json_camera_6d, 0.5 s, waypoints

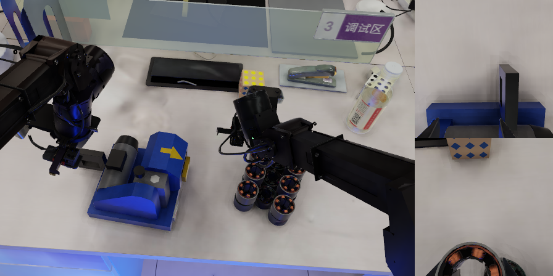R 107 -13 800, 4 -11 99, 99 13 -3, 42. L -255 30 688, -29 53 80, 18 -79 59, 44. Camera 715, 4 -58 -82
{"right": {"position": [0.107, -0.013, 0.800], "rotation": [0.124, -0.986, -0.114, 0.991, 0.128, -0.026], "gripper": 0.042}, "left": {"position": [-0.255, 0.030, 0.688], "rotation": [-0.939, -0.315, -0.134, 0.180, -0.787, 0.590], "gripper": 0.044}}

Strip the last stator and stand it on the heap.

{"right": {"position": [0.133, 0.005, 0.803], "rotation": [0.306, -0.940, -0.151, 0.919, 0.333, -0.212], "gripper": 0.028}, "left": {"position": [-0.258, 0.030, 0.684], "rotation": [-0.937, -0.314, -0.156, 0.169, -0.794, 0.584], "gripper": 0.045}}
